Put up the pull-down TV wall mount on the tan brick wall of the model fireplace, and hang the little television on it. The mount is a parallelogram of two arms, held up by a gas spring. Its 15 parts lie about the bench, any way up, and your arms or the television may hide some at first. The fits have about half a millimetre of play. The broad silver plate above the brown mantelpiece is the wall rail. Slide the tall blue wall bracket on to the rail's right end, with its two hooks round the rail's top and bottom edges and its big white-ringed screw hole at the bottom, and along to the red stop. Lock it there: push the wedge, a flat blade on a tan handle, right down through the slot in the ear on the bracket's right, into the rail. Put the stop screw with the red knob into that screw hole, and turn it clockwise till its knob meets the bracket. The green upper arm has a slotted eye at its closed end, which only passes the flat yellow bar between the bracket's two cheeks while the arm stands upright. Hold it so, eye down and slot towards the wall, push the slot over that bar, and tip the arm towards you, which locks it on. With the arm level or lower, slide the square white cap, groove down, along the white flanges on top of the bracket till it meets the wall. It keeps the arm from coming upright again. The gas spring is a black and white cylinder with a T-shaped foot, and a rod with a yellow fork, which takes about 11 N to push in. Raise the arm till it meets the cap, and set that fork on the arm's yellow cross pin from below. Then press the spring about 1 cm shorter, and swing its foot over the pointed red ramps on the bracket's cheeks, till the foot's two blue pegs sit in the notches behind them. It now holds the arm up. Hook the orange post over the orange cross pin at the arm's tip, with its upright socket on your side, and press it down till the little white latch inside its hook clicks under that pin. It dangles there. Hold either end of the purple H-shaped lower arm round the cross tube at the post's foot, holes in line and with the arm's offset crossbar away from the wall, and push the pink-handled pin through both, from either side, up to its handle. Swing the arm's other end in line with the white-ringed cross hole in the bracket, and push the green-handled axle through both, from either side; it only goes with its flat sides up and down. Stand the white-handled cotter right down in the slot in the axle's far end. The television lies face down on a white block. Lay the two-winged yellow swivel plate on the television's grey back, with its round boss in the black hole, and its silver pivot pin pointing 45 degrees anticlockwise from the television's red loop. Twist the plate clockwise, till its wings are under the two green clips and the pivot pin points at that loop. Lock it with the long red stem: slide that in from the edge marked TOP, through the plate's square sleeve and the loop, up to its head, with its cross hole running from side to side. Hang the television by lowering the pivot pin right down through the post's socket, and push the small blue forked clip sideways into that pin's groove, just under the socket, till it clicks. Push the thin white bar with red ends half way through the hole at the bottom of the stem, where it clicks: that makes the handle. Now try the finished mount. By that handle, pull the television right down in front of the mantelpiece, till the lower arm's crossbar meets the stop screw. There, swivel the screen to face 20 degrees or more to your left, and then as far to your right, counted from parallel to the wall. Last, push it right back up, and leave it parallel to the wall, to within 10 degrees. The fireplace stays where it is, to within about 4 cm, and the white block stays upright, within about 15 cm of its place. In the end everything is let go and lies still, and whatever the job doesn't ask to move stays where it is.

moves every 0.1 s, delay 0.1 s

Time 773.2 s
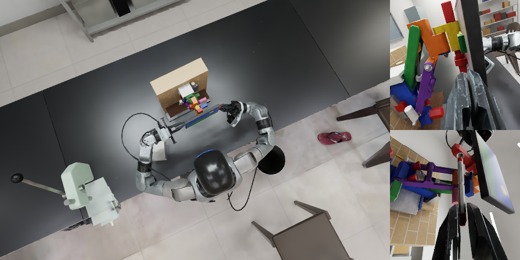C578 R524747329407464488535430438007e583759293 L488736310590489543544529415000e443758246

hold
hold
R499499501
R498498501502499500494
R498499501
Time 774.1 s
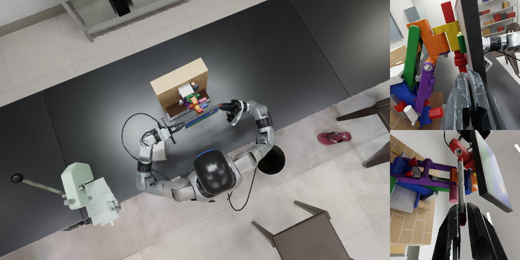C578 R524745330408463487536432436007e582758294 L488736310590489542544529415000e443758246

R498504499
R498504499
R499504499
R499504499
R498504499
R498504499
R498504499
R499504499
R499504499
R499503499
R499503499
R499503499
R499503499
R499503499
R499503499
R499502499
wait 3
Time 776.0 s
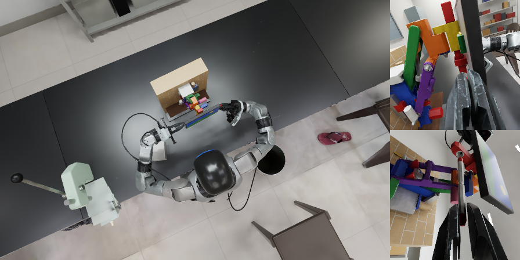C578 R524746329408464487536432436007e582758294 L488736310590489542544529415000e443758246

hold
R498501499499500500504
R497501498
R497500498
R497499498
R496498498
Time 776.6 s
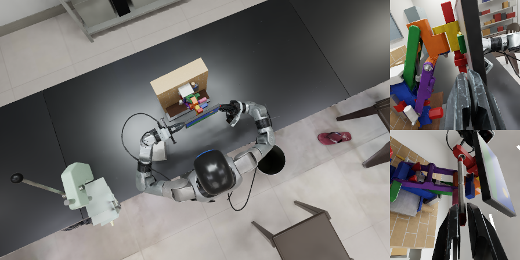C578 R523747329407465487535431437008e582759294 L488736310590489542544529415000e443758246

R496498497
R497498498
R497498498e503496500
R496498498e503496500
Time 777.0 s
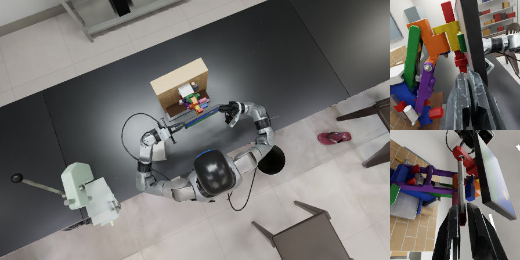C578 R522747328407465487535431437008e582759294 L488736310590488543544529415000e443758246

R495499497
R495499497
R497499499
R497500499
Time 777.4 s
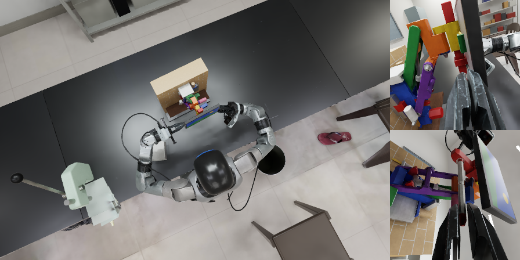C578 R520746327408464487536431437008e583759293 L488736310590488543544529415000e443758246

R496500498
R494499497
R494499497
R496499498
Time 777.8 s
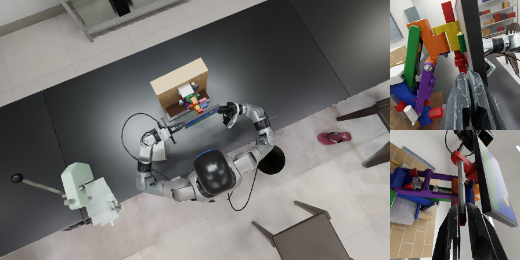C578 R519746327408464487536431437008e582759293 L488736310590488543544529415000e443758246

R497500499
R496500498
R495500498
R495500497
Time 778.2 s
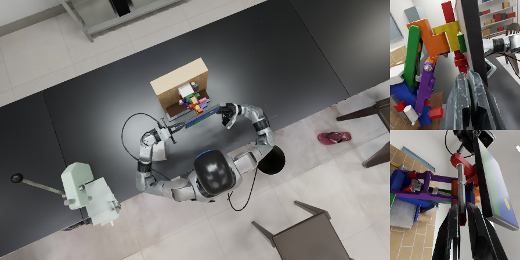C578 R518746326408464487536431437008e582760293 L488736310590488543544529415000e443758246

R496500498
R496500498
R496500498
R495500498
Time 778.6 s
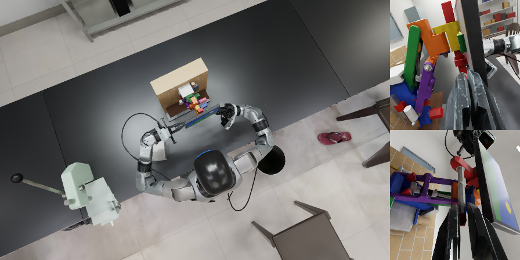C578 R516746325408464487536431437008e582761293 L488736310590488543544529415000e443758246

R495500497
R496500498
R496500498
R495500498
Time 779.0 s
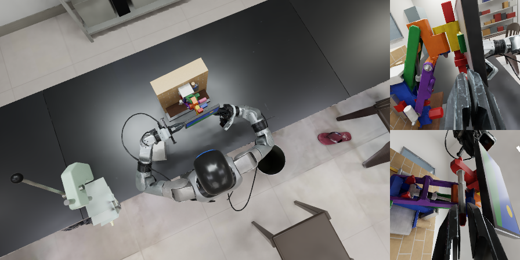C578 R515746324408464487536431437008e581761292 L488736310590488543544529415000e443758246

R494500497
R494500497
R496500498
R496500498
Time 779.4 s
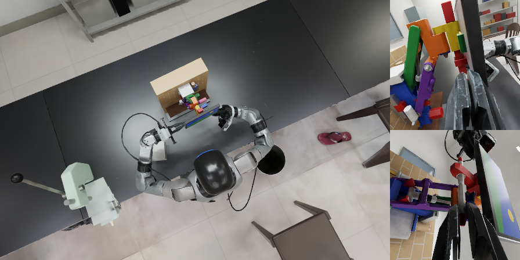C578 R514746324408464487536431437007e581762292 L488736310590488543544529415000e443758246

R496500498
R495500497
R495499497
R496500498
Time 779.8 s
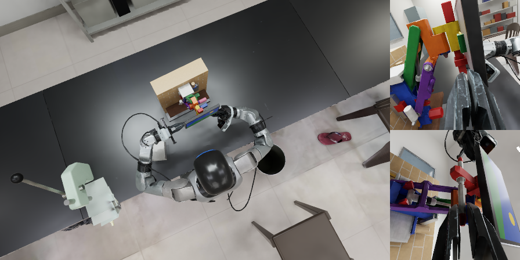C578 R512746323407464487535431437007e580763292 L488736310590488543544529415000e443758246

R496500498
R495500498
R494500497
R494500497
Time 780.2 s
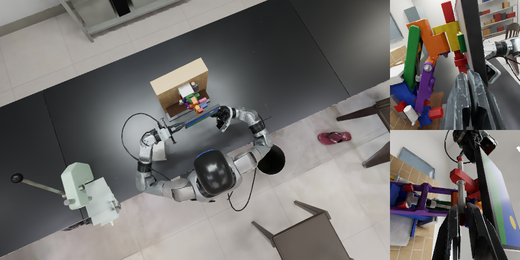C578 R511746322408464487536431437007e580763292 L488736310590488543544529415000e443758246

R495499498
R497500499
hold
hold
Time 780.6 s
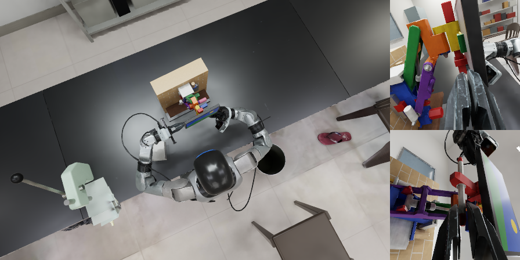C578 R510746322408464487536431437007e580764292 L488736310590488543544529415000e443758246

hold
R497500499
R496499498
R497499498
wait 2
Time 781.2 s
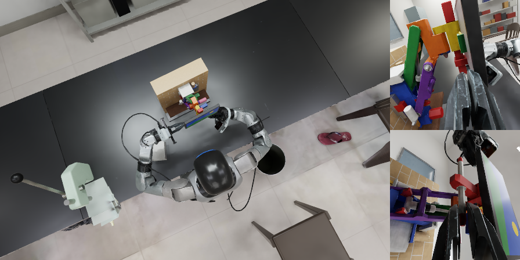C578 R509746321408464487536431437007e579764292 L488736310590488543544529415000e443758246

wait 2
R500500500501500501490
hold
R500500500501500500514
R500500500500500500514
R500500500500500500511
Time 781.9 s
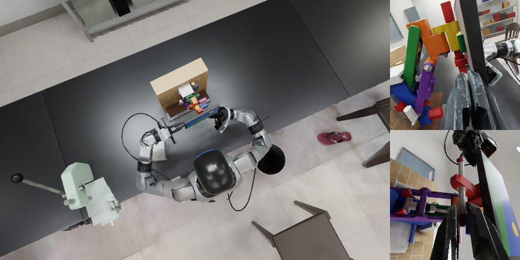C578 R509747321408464487536431437014e579764292 L488736309590489542544529415000e443758246

hold
hold
hold
hold
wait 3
